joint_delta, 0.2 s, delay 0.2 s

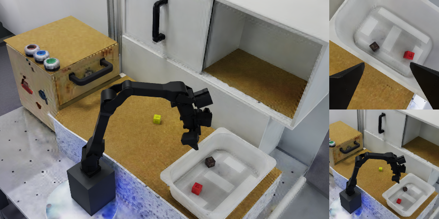R joints -40 105 97 -60 10 16, 308 -299 176, 17 -37 -91, -86 -51 5, 86. Camera -565 -838 1184, 59 48 -65, 67 -74 6

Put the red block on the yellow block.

R433605549472516536500
